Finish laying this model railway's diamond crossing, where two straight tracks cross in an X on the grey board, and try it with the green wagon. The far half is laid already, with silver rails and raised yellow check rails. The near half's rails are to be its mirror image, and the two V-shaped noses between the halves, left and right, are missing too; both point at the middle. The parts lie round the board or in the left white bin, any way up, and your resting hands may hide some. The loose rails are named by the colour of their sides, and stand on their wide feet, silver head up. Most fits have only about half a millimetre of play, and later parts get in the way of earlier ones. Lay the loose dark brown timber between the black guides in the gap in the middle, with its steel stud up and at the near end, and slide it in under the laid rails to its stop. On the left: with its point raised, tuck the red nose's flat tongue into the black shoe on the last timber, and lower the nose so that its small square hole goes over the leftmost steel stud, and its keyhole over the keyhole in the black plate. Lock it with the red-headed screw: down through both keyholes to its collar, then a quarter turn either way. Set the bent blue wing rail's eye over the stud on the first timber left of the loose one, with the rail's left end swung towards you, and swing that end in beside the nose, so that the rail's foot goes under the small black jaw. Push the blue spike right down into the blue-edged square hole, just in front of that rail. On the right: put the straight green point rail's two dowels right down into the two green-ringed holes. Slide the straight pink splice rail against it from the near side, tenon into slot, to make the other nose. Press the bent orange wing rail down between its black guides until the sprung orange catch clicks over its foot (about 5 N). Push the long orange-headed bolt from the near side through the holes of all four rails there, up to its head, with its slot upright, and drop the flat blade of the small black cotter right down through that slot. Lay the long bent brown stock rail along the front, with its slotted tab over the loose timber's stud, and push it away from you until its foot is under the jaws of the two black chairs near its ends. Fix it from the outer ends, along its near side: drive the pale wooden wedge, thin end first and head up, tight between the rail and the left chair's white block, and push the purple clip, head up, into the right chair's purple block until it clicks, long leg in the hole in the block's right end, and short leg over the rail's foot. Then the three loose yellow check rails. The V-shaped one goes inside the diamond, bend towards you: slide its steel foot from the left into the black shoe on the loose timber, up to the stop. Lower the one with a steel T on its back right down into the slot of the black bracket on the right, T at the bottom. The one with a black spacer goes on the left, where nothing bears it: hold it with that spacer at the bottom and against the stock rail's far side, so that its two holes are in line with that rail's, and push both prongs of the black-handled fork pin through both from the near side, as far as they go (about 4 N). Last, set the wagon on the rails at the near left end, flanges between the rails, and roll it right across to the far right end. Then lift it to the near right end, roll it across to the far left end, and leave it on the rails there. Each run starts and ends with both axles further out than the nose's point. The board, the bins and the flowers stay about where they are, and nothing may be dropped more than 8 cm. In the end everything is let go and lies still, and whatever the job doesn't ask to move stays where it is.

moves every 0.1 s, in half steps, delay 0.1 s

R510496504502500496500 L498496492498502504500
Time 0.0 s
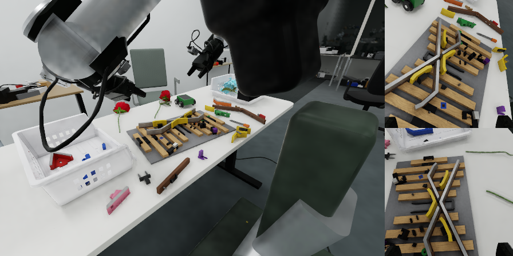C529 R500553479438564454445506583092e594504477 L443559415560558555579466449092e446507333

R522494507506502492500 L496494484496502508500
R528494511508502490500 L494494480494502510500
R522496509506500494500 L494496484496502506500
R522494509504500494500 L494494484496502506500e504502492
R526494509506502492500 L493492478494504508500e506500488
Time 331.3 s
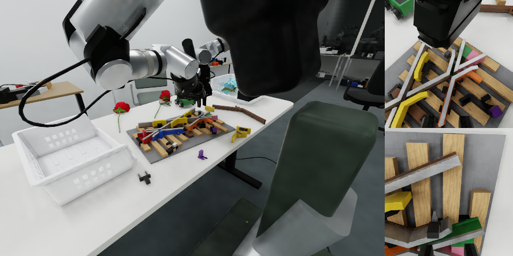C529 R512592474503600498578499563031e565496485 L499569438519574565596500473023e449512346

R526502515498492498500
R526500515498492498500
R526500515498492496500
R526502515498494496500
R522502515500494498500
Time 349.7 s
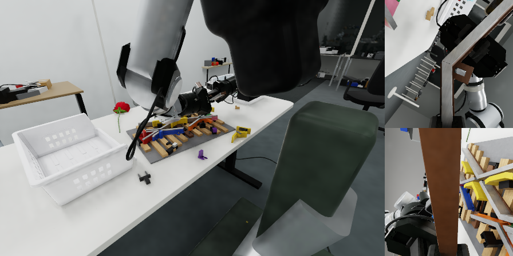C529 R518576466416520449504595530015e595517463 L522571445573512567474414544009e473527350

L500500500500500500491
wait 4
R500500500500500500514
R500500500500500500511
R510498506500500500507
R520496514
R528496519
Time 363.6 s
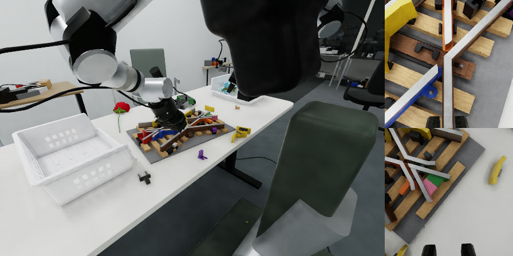C529 R546571472459591510524500597025e630491457 L482597417528586542584500446014e444507340

R511512522508482490500
R511514526508478488500
R511512526508478488500
R511512528508480490500
R513514528508480488500
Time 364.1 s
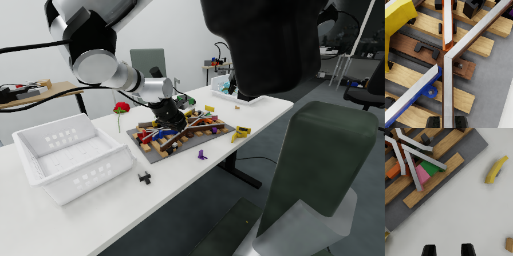C529 R548575476466594509506492600025e628489462 L482597417528586542584500446014e444507340

R511514528508480488500
R504506520504488494500
R506506520504488494500
R511512524506482490500
R513514528508480488500
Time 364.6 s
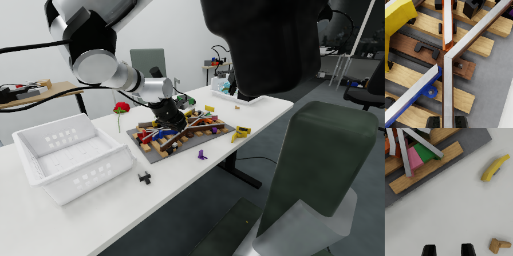C529 R551578481473596509490488599025e624488467 L482597417528586542584500446014e444507340

R506508520506488492500
R506508520506488494500
R511512524506482490500
R513514528508482488500
R507508522506488494500
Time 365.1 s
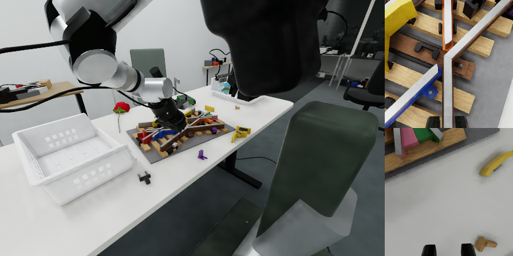C529 R554581486480597510474485595025e621488471 L482597417528586542584500446014e444507340

R507508522504488494500
R511512526506482490500
R513512528508482490500
R509508522506488492500
R509510522506486492500
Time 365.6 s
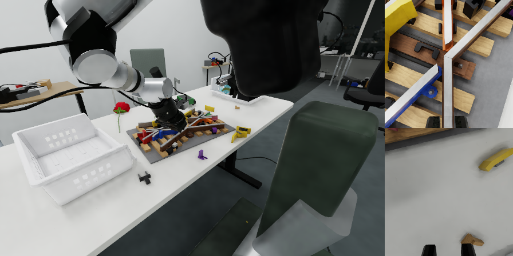C529 R556584490486598512460483590025e619488473 L482597417528586542584500446014e444507340

R509512526506482490500
R511514528506482490500
R507510522506488494500
R506510520506488494500
R509512522506482490500
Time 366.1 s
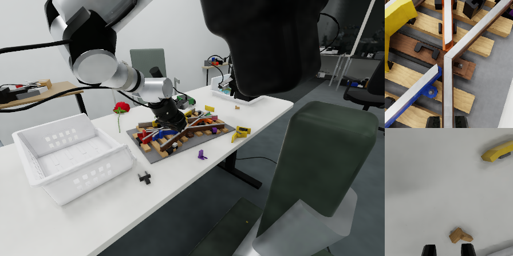C529 R559587496492598516446482583025e616489475 L482597417528586542584500446014e444507340

R511514526506482490500
R506510520504488494500
R506510520506488492500
R507512524506482490500
R509514526506482490500
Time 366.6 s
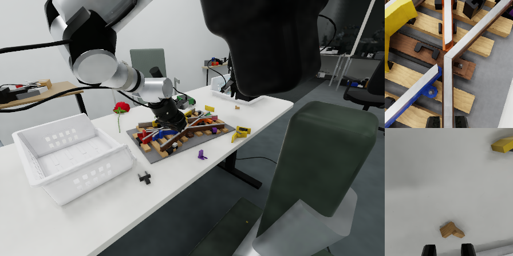C529 R562590501498598519433484573025e614491476 L482597417528586542584500446014e444507340

R506508520506488494500
R506510518506486494500
R509512522506482492500
R509514526506482490500
R504510520504488492500
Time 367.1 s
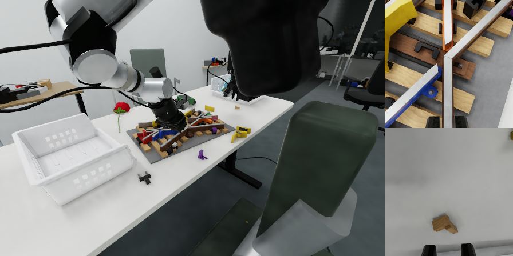C529 R565593506503597524422487561025e611492477 L482597417528586542584500446014e444507340

R504508518504488494500e482492516
R506510520506484492500e482488518
R509506528508484490500
R505506524506486492500
R502504514504492496500
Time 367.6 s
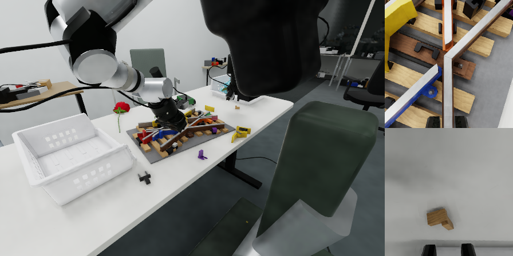C529 R566596510507596529414491550025e608492479 L482597417528586542584500446014e444507340

R502504510502492496500
R504506512504490496500e484488516
R504508514504490496500e480486518
R505502522504488494500
R502500520504490496500
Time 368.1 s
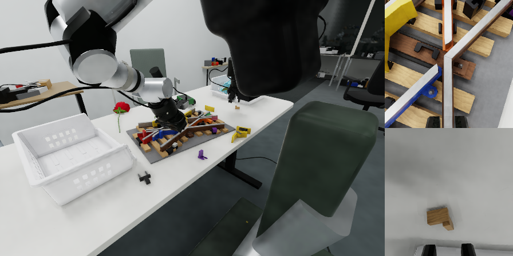C529 R568598512508595531409494542025e605491481 L482597417528586542584500446014e444507340

R504502514504492496500
R504504512504494496500
R502504510504494496500e482490514
R502504508502492496500e480486516
R498498518504492496500
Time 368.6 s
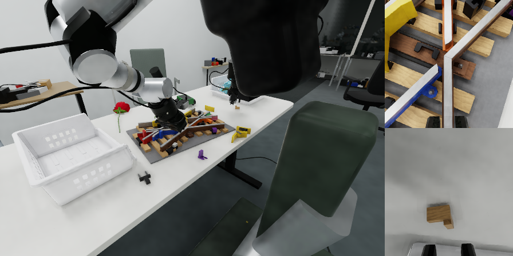C529 R569600514510594534407497536025e603491482 L482597417528586542584500446014e444507340

R500498516504494496500
R502502510502494496500
R504504510502494498500
R502502510504492498500e484492510
R504504508502492496500e480490512
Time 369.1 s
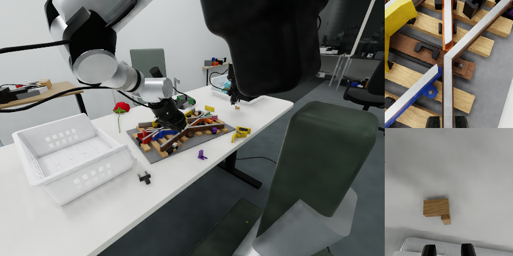C529 R570600517510592537405499530025e601490484 L482597417528586542584500446014e444507340

R500498516504492496500
R500498516504494498500
R502500508
hold
hold
